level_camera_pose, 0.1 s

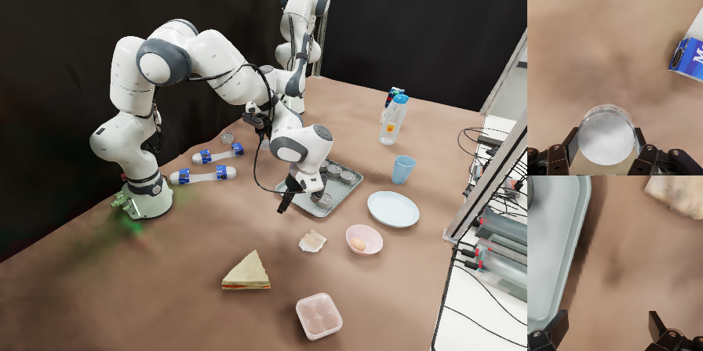R 76 746 738, -29 95 11, -36 0 -93, 88. L 15 725 1117, 2 100 -1, -67 2 74, 63. Camera 801, 0 64 77, 100 0 0
R519686434471595511464500407088 L504681529502600499433502574063

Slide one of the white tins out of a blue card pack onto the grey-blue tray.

R507684436475596508471500404088 L510681522501600501422500562023
